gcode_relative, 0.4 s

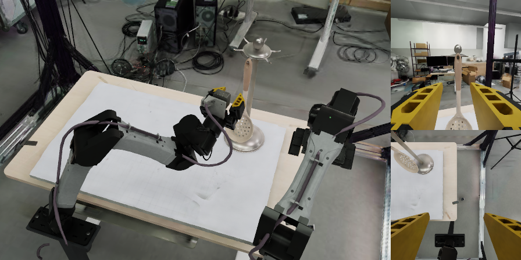R 276 -353 307, 45 -1 -89, 0 -100 1, 94. L 393 -86 333, 93 -18 33, -19 -98 0, 46. Camera -426 -260 1094, 64 22 -74, 33 -95 0

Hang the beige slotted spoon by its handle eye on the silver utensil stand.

M2
